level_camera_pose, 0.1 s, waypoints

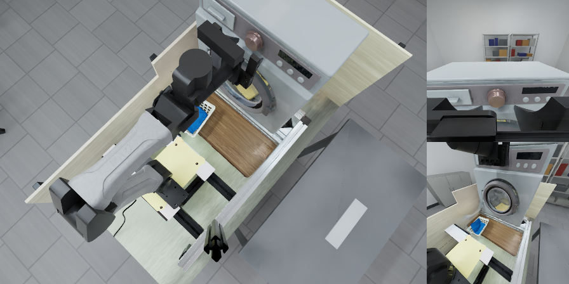R 81 517 333, 69 7 72, 72 0 -69, 74. Camera 928, 0 98 22, 100 0 0
R520629333569507572572500431074

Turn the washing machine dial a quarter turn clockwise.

R521626335567502574574500433074
